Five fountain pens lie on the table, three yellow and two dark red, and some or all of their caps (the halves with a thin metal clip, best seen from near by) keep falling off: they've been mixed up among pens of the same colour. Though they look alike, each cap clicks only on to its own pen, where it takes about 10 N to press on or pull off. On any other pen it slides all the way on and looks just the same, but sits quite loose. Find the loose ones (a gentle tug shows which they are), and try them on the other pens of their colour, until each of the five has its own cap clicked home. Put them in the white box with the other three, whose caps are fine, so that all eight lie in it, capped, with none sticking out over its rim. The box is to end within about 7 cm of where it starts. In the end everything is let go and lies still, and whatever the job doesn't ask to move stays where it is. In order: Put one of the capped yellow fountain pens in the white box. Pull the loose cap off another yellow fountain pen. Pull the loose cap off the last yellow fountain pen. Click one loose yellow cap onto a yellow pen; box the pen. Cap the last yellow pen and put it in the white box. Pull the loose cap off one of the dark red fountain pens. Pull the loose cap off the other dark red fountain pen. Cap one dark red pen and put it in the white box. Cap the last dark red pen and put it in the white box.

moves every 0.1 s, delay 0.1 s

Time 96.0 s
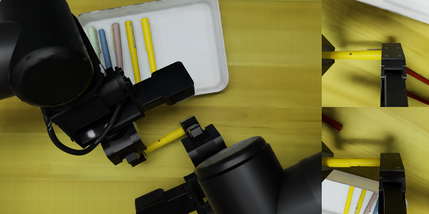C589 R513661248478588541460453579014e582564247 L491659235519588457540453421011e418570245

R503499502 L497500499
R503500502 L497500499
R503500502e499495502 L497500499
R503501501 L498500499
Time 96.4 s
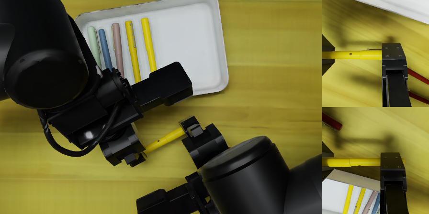C589 R513661248476588541460453579013e583562247 L490659235520588458540453421011e417570245

R503501502 L498501499
R503501502 L497501499
R503501502 L498501499
R502501502 L498501499
R502501502 L498501499
R502501501500500499519 L499500499
R502501501500500499519 L499500500
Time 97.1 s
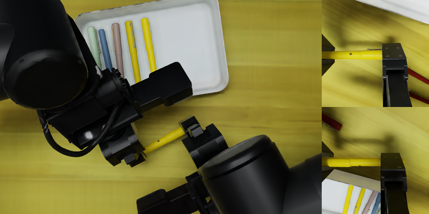C589 R513661248476588541460453579015e583562247 L490659235520589458540454421011e417570245

R502499501500500499516 L500500500
R500497499500500500505 L502501502
R509487497 L502501502
R518477494499500500500
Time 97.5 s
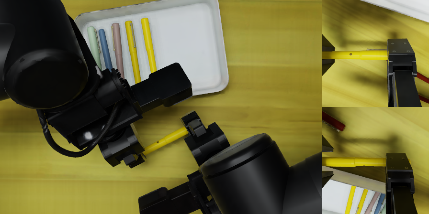C589 R516659248477589541460454579031e585560246 L490659234520588457540453421011e417570245

R525483492495506498500 L503500507502494501490
R528495489491512496500 L505500512504489502490
R524504490490514496500 L506500516504485503490
R519509490490514496500 L507500518505483504490
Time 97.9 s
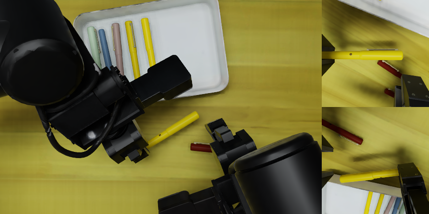C589 R527656243487594533469465588031e592558244 L493659238523591464551458425011e416570244

R518512491490514497500 L506501519505482505490
R518513491489514498500 L506500518505482505490
R519514490488514498500e511502494 L507500517505482505490
R518513491489514498500e510501494 L507500516504482505490
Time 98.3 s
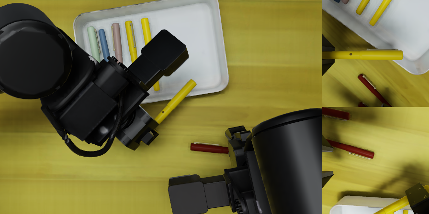C589 R535662239496598519487481597031e597561240 L496658247524595479573468439011e415570244

R520514490489514498500 L506501516503482505490
R520514490489515499500 L506500517503482506490
R517513490490513500500 L507500517503482506490
R513511492492510500500 L509500516503483506490
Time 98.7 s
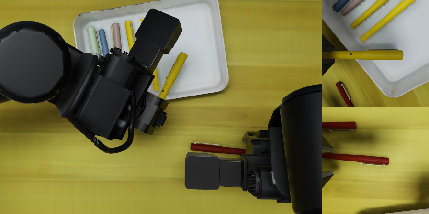C589 R542667235500600505504495600031e601561238 L498658253520597489587477457011e414571243

R507506496496505500500 L510499516502483506490
R502502498 L510498516501482506490e510513500
R498500499 L509498517501482506490e511514500
R498500499 L510499516501483505490
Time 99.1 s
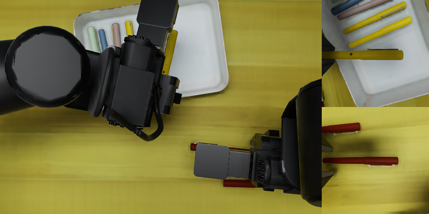C589 R545669234501600500511500599031e603562236 L501658261511599497598489484011e418575243

L507499510501490503490
R498500499 L506500508500492503490
L505500509499490504490
L506499509500491503490
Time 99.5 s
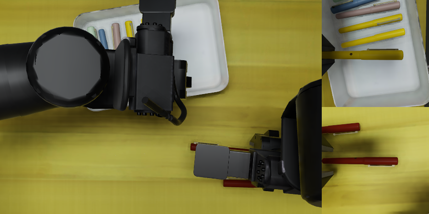C589 R545669234500600500511500599031e603562236 L504658265505600499600495499011e422577244

L504499508500493502490
L503500504500496501490
L503500504500496501490e506493506
L503500505500494502490e508491507
